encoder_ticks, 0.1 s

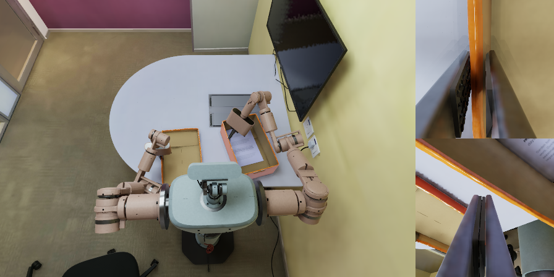R joints -33 87 71 -54 42 113 65, 484 -146 192, -21 33 -92, -68 -72 -10, 0. L joints -107 -99 117 -94 1 112 -31, 428 302 29, 1 1 -100, 6 -100 -1, 9. Camera -176 35 1413, 47 -3 -88, -3 -100 1
1667,3042,2854,1436,2524,3339,2786,0,827,927,3376,982,2054,3328,1693,9

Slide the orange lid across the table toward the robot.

1656,3051,2863,1428,2524,3334,2816,0,823,936,3389,985,2032,3327,1677,42
